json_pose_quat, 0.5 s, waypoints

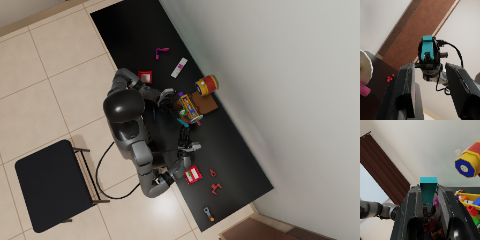R 225 -92 214, 44 83 35, 77 -16 -61, 17. L 211 0 180, 23 -90 38, -82 4 58, 34. Camera 87 -322 1257, 12 25 -96, 90 -44 0
{"right": {"position": [0.225, -0.092, 0.214], "rotation": [0.640, -0.562, -0.104, -0.514], "gripper": 0.017}, "left": {"position": [0.211, 0.000, 0.180], "rotation": [0.698, 0.528, -0.178, 0.450], "gripper": 0.034}}

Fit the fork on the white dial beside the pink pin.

{"right": {"gripper": 0.000}, "left": {"position": [0.207, -0.011, 0.172], "rotation": [0.748, 0.489, -0.134, 0.429], "gripper": 0.032}}
